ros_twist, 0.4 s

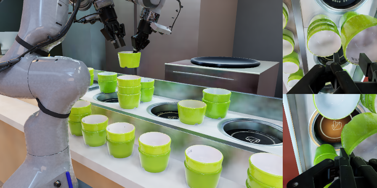R 608 -164 227, -16 33 -93, -99 -3 16, 6. L 499 -159 275, 16 -33 -93, 99 3 15, 40. Camera -308 -920 345, 76 60 -27, 62 -79 0

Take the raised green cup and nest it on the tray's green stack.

right_twist: {linear: {x: -0.001, y: 0.000, z: -0.001}, angular: {x: 0.00, y: 0.00, z: 0.00}}
right_gripper: {position: 0.000}
left_twist: {linear: {x: 0.005, y: -0.012, z: -0.043}, angular: {x: 0.00, y: 0.00, z: 0.00}}
left_gripper: {position: 0.040}
